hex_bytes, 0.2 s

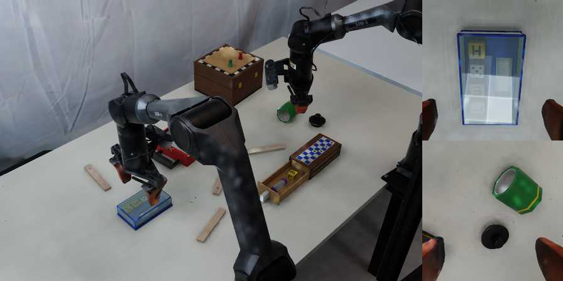R 237 753 1115, 12 96 26, 5 -26 96, 76. L -164 792 805, 1 100 -1, 70 -1 -71, 92. Camera 870, 0 63 78, 100 0 0

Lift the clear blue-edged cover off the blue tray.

83B84A82E7BC7BB6403E3800800800800800800133
